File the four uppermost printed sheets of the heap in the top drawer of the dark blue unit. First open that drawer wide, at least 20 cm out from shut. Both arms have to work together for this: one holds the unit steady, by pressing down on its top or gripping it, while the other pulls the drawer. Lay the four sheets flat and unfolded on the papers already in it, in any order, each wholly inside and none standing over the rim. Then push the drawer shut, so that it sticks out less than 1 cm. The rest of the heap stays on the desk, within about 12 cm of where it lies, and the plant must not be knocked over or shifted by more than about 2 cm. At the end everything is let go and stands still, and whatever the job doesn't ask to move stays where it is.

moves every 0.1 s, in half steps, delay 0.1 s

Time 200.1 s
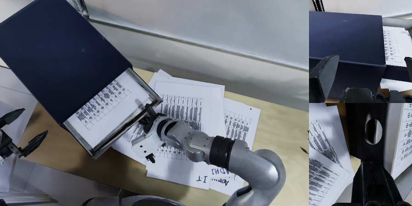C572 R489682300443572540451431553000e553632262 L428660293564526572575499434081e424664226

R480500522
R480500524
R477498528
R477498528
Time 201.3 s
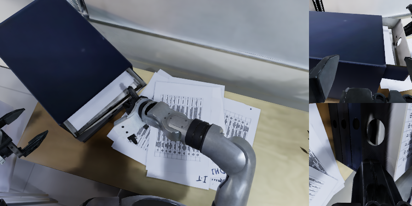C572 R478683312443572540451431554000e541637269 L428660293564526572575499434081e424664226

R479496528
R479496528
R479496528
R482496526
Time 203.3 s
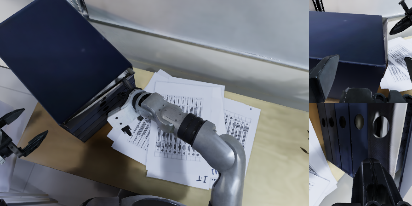C572 R475681316443571541451430553000e537639270 L428660293564526572575499434081e424664226

R510478483500498500540
R512470483500498500530
R512472481500498500510
R512474481
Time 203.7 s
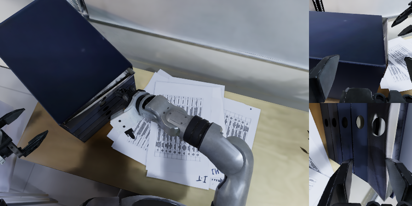C572 R477677314443571541451430552040e540635268 L428660293564526572575499434081e424664226

R512474481500500498540
R514474483498500498540
R514474483498498500526
R514474483500498500507
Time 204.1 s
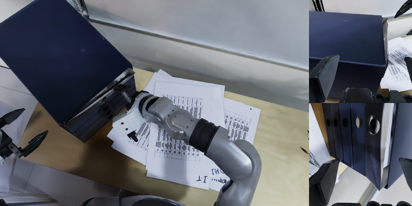C572 R479672311443571541451430553078e543632266 L428660293564526572575499434081e424664226

R510474481
R507484485
R503494492
R502498496
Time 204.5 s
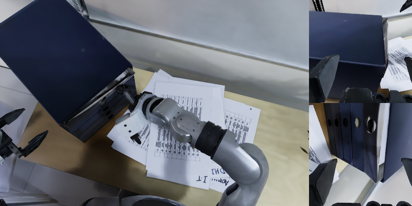C572 R481668309443571541451430552081e545630264 L428660293564526572575499434081e424664226

R502496498
R502496498
hold
hold
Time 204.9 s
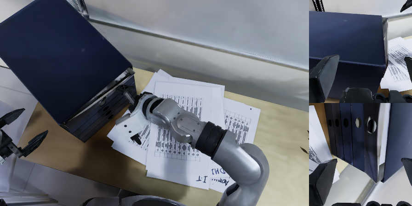C572 R481668309443571541451430552081e545630263 L428660293564526572575499434081e424664226

hold
hold
hold
hold
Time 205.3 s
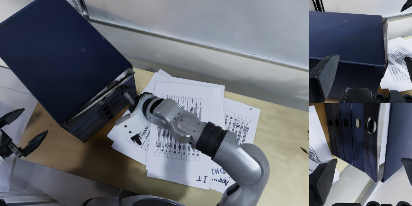C572 R481668309443571541451430552081e545630263 L428660293564526572575499434081e424664226

hold
hold
hold
hold
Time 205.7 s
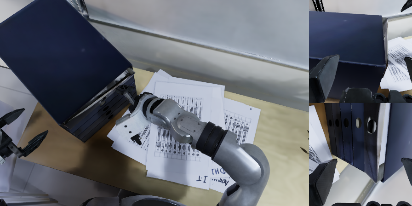C572 R481668308443571541451430552081e545630263 L428660293564526572575499434081e424664226

hold
hold
hold
hold
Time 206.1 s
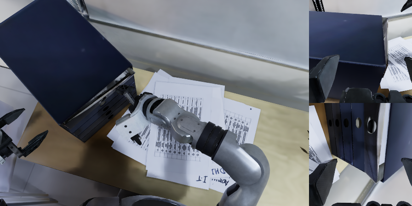C572 R481668309443571541451430552081e545630263 L428660293564526572575499434081e424664226

done
